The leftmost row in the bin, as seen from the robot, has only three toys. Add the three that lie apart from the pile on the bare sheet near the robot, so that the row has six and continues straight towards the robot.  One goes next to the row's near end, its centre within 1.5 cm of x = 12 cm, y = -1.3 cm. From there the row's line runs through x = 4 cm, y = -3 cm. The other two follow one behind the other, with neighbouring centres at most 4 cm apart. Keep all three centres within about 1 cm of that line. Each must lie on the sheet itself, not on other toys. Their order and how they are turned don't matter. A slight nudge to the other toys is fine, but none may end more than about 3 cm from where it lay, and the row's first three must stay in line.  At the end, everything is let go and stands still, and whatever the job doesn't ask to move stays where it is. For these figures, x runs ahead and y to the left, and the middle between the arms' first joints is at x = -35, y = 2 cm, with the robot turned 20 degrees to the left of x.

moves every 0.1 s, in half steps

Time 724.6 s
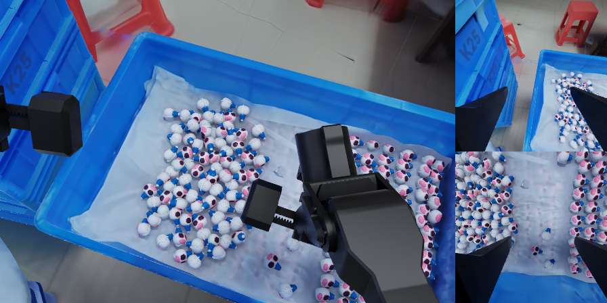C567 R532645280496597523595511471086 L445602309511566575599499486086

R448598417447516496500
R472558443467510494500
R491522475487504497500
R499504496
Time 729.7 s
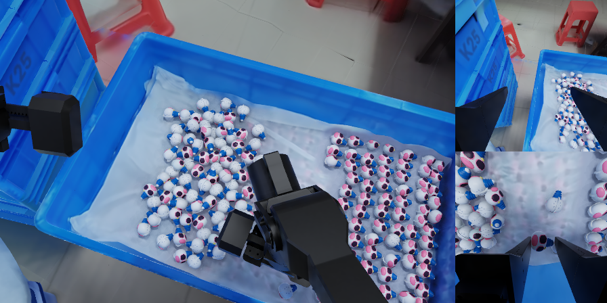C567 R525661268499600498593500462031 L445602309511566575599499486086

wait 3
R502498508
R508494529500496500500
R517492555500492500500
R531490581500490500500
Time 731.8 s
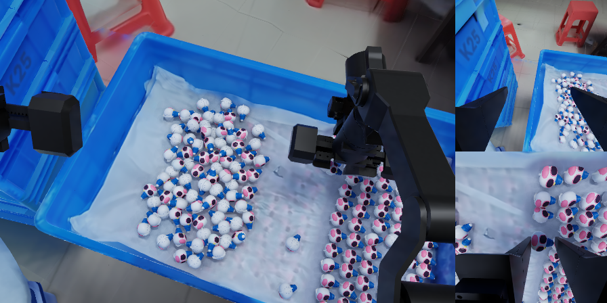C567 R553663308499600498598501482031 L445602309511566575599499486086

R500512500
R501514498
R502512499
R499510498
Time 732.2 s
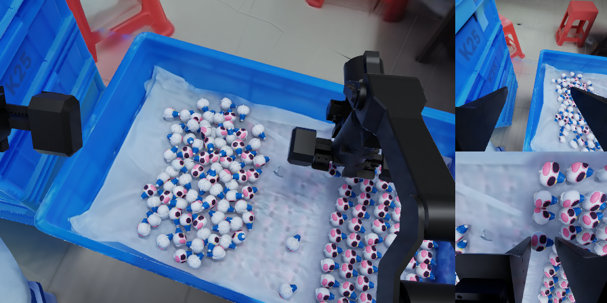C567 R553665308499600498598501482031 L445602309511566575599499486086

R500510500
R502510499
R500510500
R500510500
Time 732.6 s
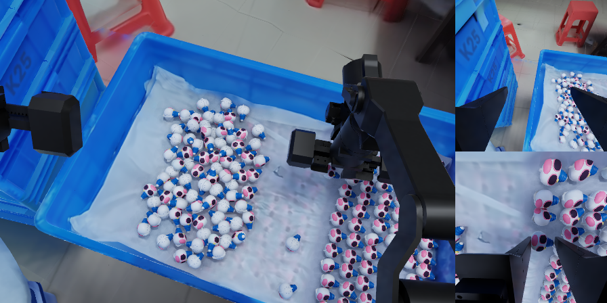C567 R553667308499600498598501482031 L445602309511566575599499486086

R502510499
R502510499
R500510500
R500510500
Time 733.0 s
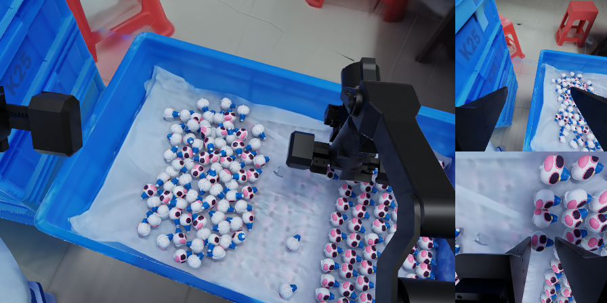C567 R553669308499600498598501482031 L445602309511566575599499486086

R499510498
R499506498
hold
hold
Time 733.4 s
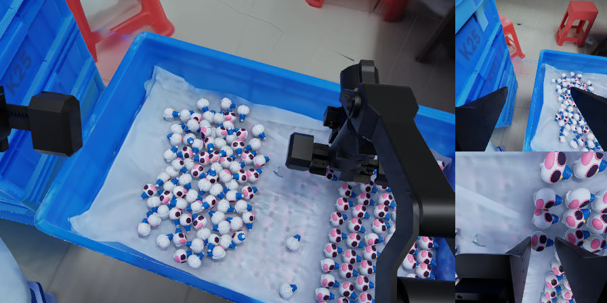C567 R553670308499600498598501482031 L445602309511566575599499486086

hold
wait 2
R500488500500500500514
R500474500500500500507
R500468500
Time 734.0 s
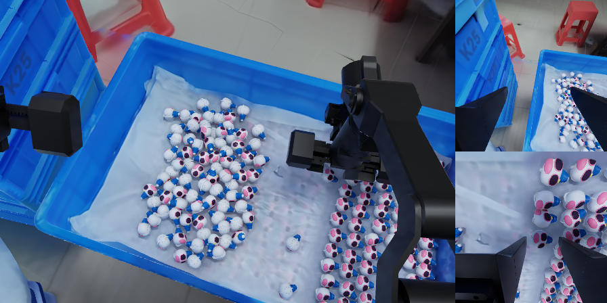C567 R553667308499600498598501482037 L445602309511566575599499486086

R500470500500500500495
R501470502500500500506
R501472502
R501484502
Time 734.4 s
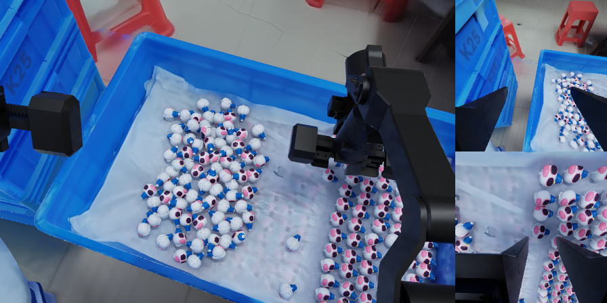C567 R552661308499600497598501482037 L445602309511566575599499486086

R502496499
hold
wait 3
R495500495500504500500
R478500479500510500500
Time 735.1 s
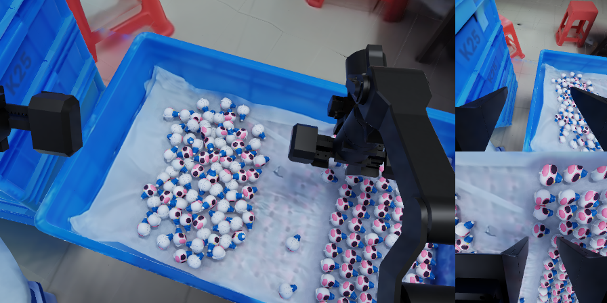C567 R552661307499600497598501481037 L445602309511566575599499486086

R459494457500520500500
R443496437500528500500
R438500419500532500500
R442504410500536500500
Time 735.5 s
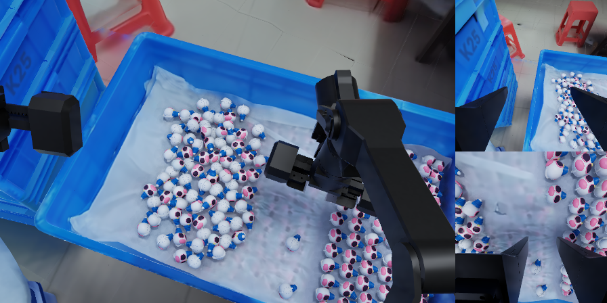C567 R542660296499600497594500465037 L445602309511566575599499486086

R449510406499536498500
R457512412500530500500
R472512427500524500500
R485508452500516500500
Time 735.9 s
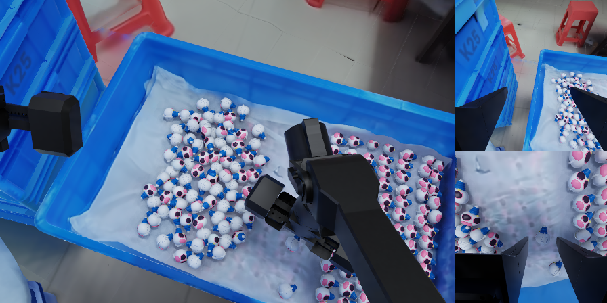C567 R533662278499600497584499445037 L445602309511566575599499486086

R495504481500508500500
hold
hold
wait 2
R500506500
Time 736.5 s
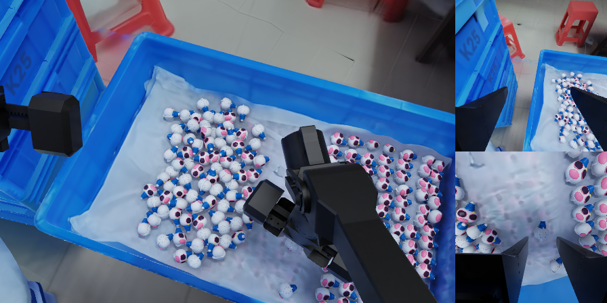C567 R533662277499600498583499444037 L445602309511566575599499486086

R500512500
R500512500
R501512498
R502512499
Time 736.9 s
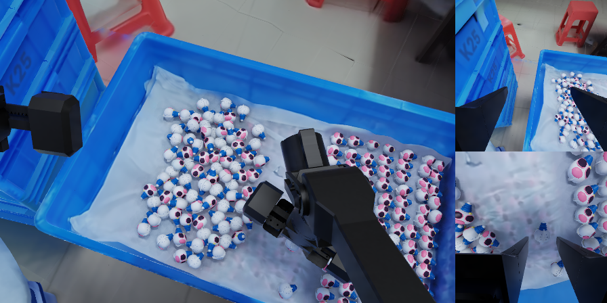C567 R533664276499600498582500443037 L445602309511566575599499486086

R499512498
R500510500
R502508499
R500510500
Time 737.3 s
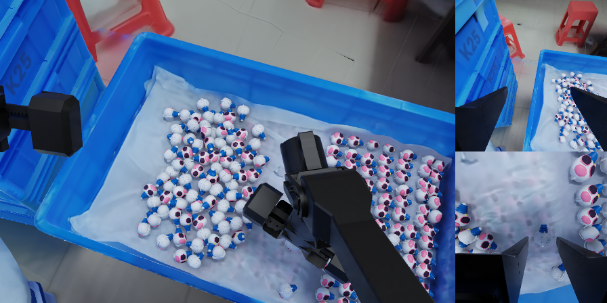C567 R533666276499600498582500443037 L445602309511566575599499486086

R502510499
R499510498
R499510498
R500510500
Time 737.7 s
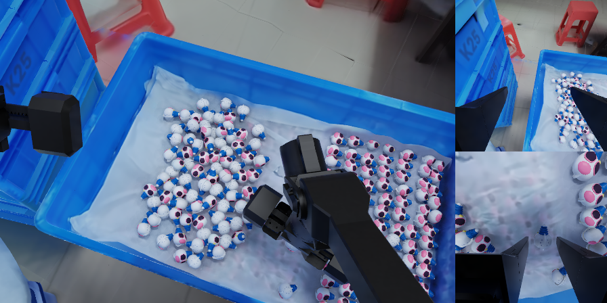C567 R533668276499600498582500443037 L445602309511566575599499486086

R500510500
R500508500
R499504498
hold
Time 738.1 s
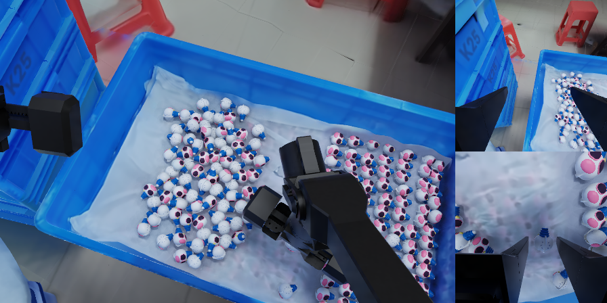C567 R533669276499600498582500443037 L445602309511566575599499486086

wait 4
R500502500500500500495
R502502499500500500495
R501500498500500500495
R500500500500500500495
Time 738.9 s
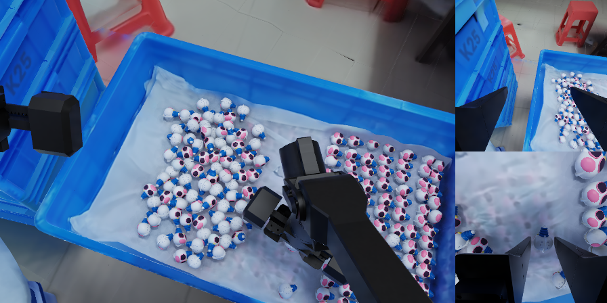C567 R533669276499600498582499443027 L445602309511566575599499486086

R498500501500500500495
R500500500500500500495
R501500502500500500495
R500500500500500500495
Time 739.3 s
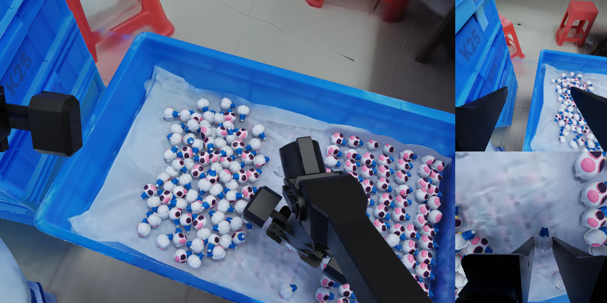C567 R533669276499600498582499443021 L445602309511566575599499486086

R500500500500500500495
R500502500500500500495
R500500500500500500495
R500488500500500500508
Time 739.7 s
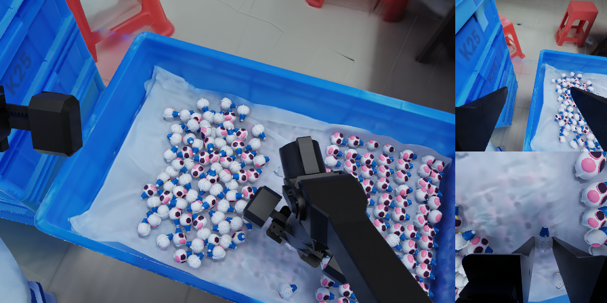C567 R533669276499600498582500443021 L445602309511566575599499486086

R500476500
R500470500
R500468500
R500468500
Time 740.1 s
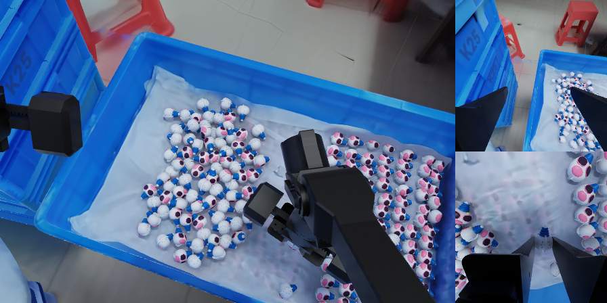C567 R533664276499600498582499443021 L445602309511566575599499486086

R499472502
R500484500
R501494502
hold
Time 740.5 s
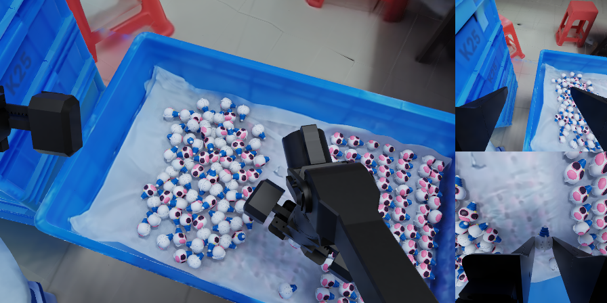C567 R533661276499600498582499443021 L445602309511566575599499486086

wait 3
R504498513502506499500
R520498542499518498500
R540494576500534500500
R556496599500546500500
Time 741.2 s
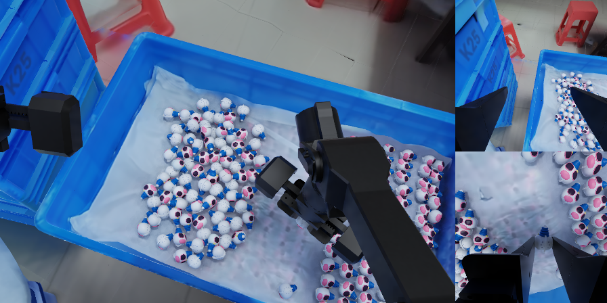C567 R538660287499600498573499431021 L445602309511566575599499486086

R566502598500550500500
R564506580500542500500
R545506552500528500500
R520504521500512500500
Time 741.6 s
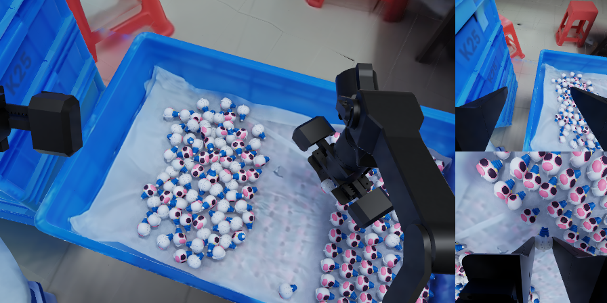C567 R549662301499600498553499415021 L445602309511566575599499486086

R501502504
hold
hold
hold
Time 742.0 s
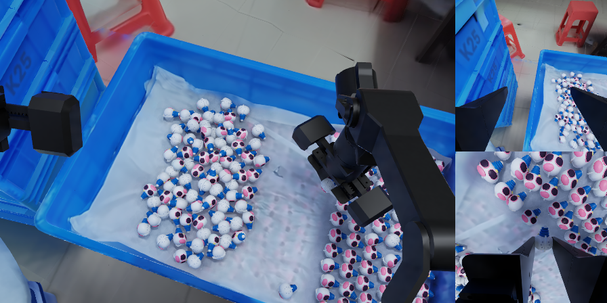C567 R548662301499600498553499415021 L445602309511566575599499486086

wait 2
R500508500
R500510500
R500512500
R500512500
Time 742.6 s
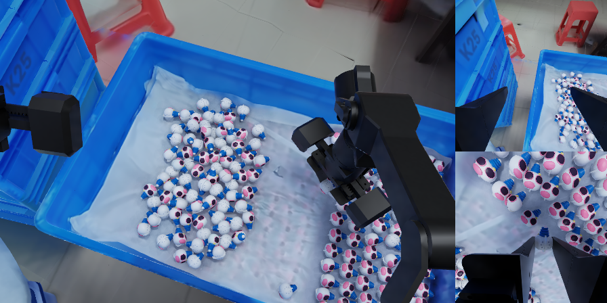C567 R548663301499600498553499415021 L445602309511566575599499486086

R500510500
R499512498
R499510498
R500508500
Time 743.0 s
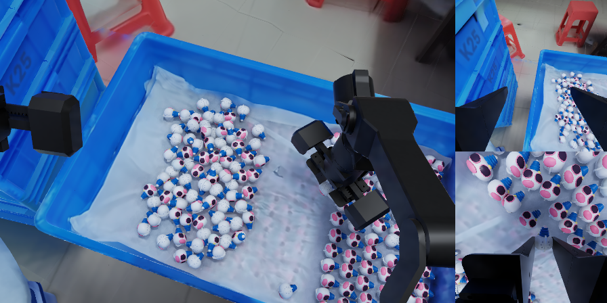C567 R549666301499600498553499415021 L445602309511566575599499486086

R498510501
R500510500
R500510500
R499510498
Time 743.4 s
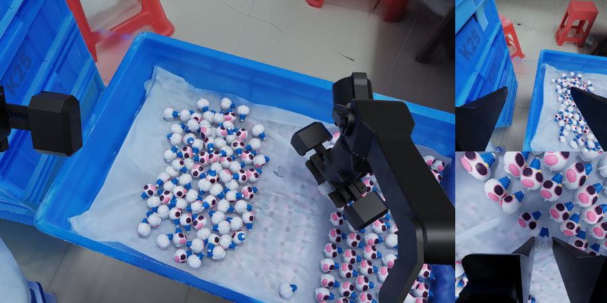C567 R549668301499600498553499415021 L445602309511566575599499486086

R499512498
R500510500
R499508498
R500504500
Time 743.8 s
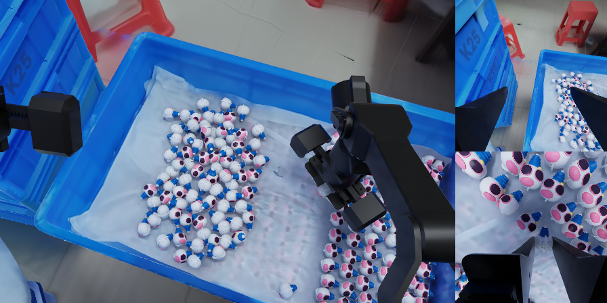C567 R549669301499600498553499415021 L445602309511566575599499486086

hold
hold
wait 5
R499488498500500500514
R499478498500500500512
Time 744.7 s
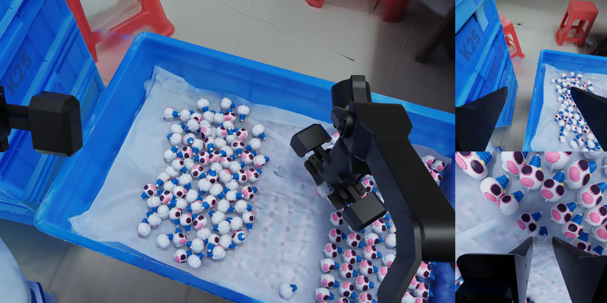C567 R549668301499600498553499415031 L445602309511566575599499486086

R500470500500500500506
R501468502
R501470502
R501474502
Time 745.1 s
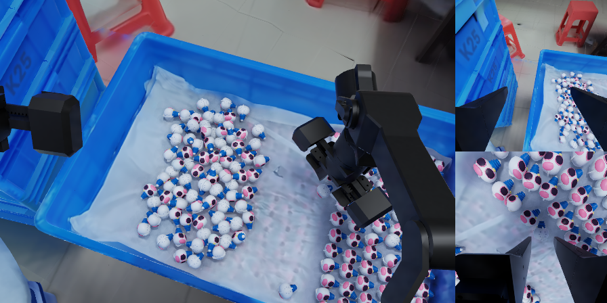C567 R549662301499600497553499415030 L445602309511566575599499486086

R500484500
R500494500
hold
hold
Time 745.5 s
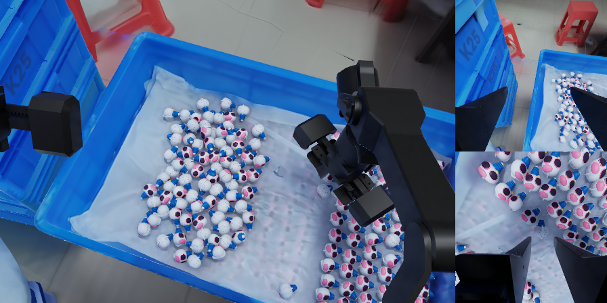C567 R549661301499600498553499415030 L445602309511566575599499486086

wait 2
R487502483496494501500
R458506437486480508500
R427510379471462514500
R416510337462450521500
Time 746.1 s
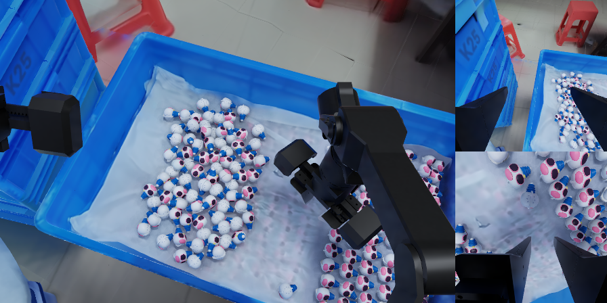C567 R539662285494599484567492426030 L445602309511566575599499486086

R424504322460450521500
R444500341466458520500
R467498395478472512500
R488498456491488507500
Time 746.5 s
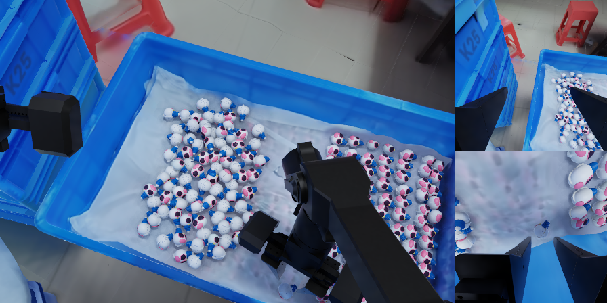C567 R529661258490592463584488447030 L445602309511566575599499486086

R497500490
hold
hold
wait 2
R500506500500500500507
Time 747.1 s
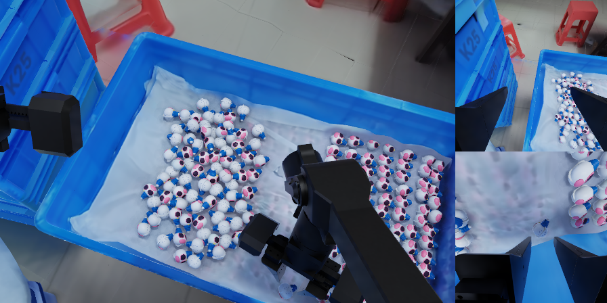C567 R529662258489592463584489447032 L445602309511566575599499486086

R501512498499500498507
R499512498
R499512498
R500512500
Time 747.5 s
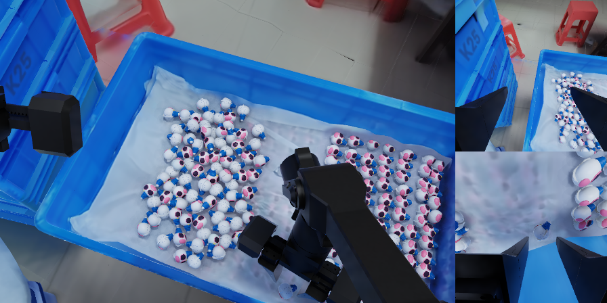C567 R529664258489592463584489447037 L445602309511566575599499486086

R500510500
R500510500
R499510498
R500510500
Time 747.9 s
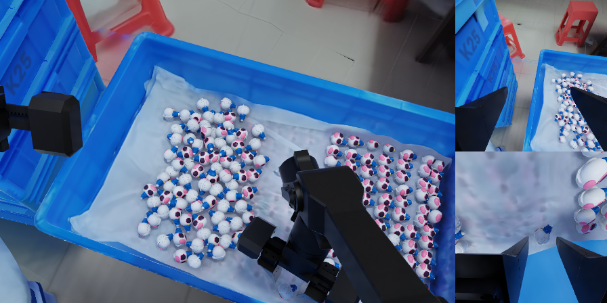C567 R529666258489592463584489447037 L445602309511566575599499486086

R500510500
R500510500
R501508498
R501510498
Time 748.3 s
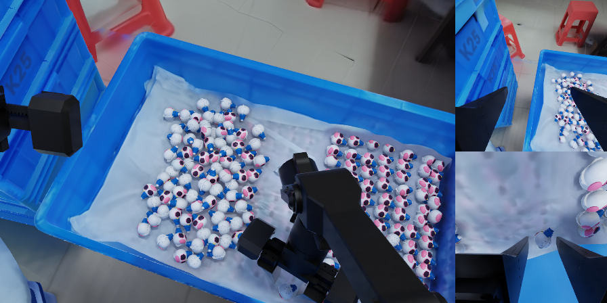C567 R529667258489592463584489447037 L445602309511566575599499486086

R499510498
R500508500
R501504502
hold
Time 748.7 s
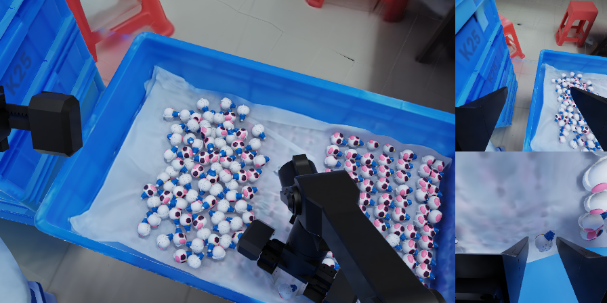C567 R529669257490592463584489447037 L445602309511566575599499486086

hold
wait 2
R500500500500500500495
R499500498500500500495
R500500500500500500495
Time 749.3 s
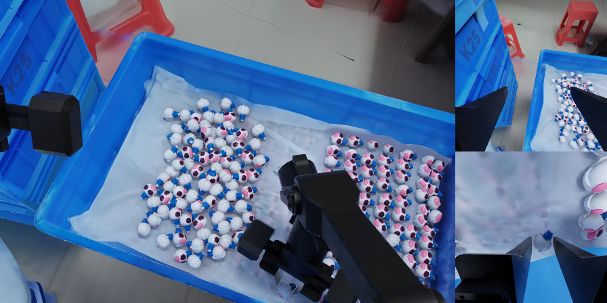C567 R529669257490592463584489447030 L445602309511566575599499486086

R502502499500500500495
R500500500501500502495
R500500500500500500495
R499500498500500500495
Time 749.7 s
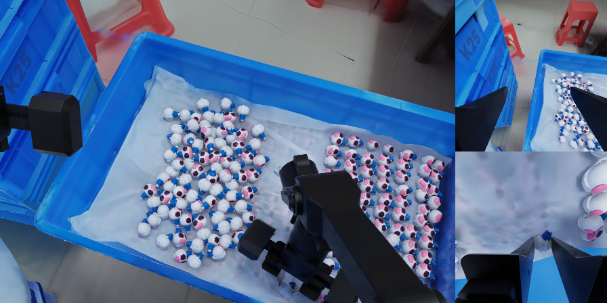C567 R529669258489592463584489447021 L445602309511566575599499486086

R501498502500500500495
R500500500500500500495
R500500500500500500495
R500502500500500500495
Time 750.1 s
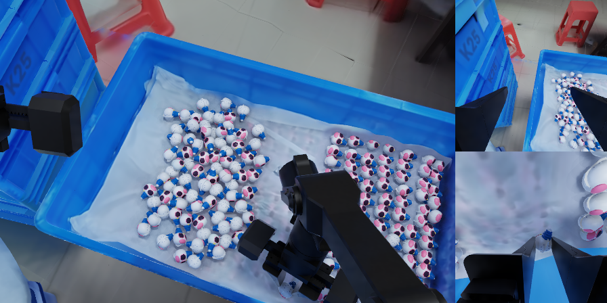C567 R529669258489592463584489447019 L445602309511566575599499486086

R498488499500500500507
R499476498
R501470502
R501470502
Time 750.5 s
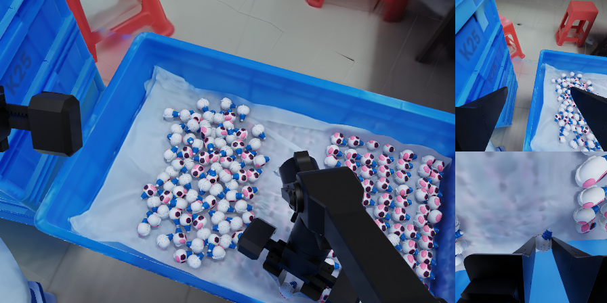C567 R529665257490592463584489448019 L445602309511566575599499486086

R501468502
R500472500
R501486502
R501496502
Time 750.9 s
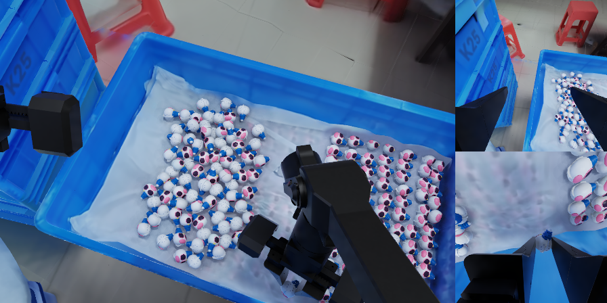C567 R529661257490592463584489447019 L445602309511566575599499486086

hold
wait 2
R503498510
R507496533501506502500
R514494567502512506500
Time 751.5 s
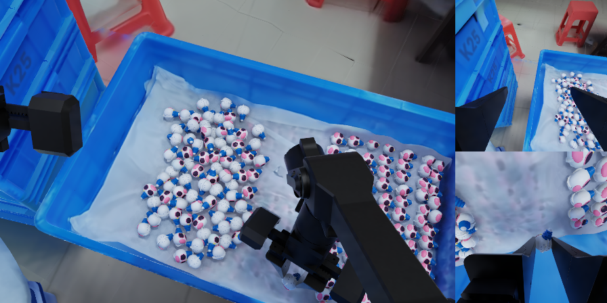C567 R530660260489592464584489446019 L445602309511566575599499486086

R525492593504516507500
R537494606506520507500
R549500609506522507500
R555504601507520509500
